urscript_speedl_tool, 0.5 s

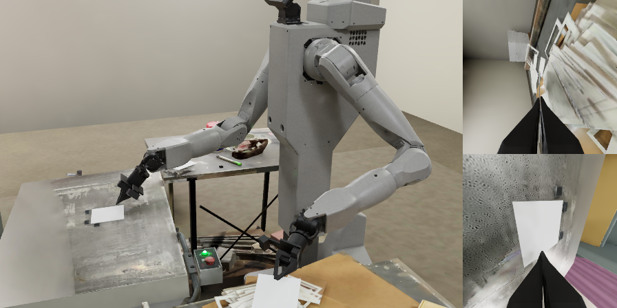R -429 831 1748, -63 76 -13, -74 -65 -17, 0. L 129 815 1225, -51 39 -77, 11 91 39, 2. Base. Camera 932, 0 34 94, 100 0 0

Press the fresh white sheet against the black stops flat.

speedl(in_tool([0.016, 0.014, 0.008, 0.04, 0.05, 0.00]), a=5) # right
rq_move(255) # right
speedl(in_tool([0.000, 0.000, 0.000, 0.00, 0.00, 0.00]), a=5) # left
rq_move(255) # left
set_base([0.000, 0.000, 0.000])
